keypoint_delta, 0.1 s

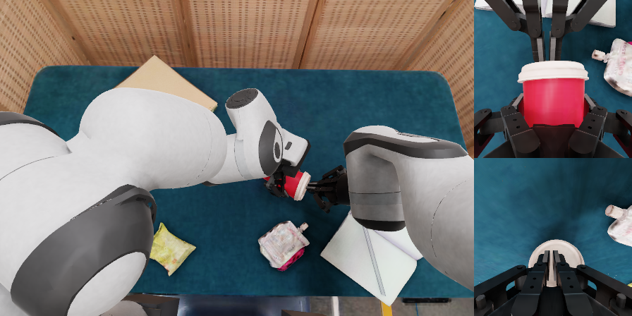R 200 781 230, -49 82 28, -49 0 -87, 6. L 144 804 253, 42 87 -26, -50 -2 -87, 67. Camera 861, 0 93 37, 100 0 0

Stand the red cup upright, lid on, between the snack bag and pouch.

R500491498498498498502499506 L490511511526486495521482487
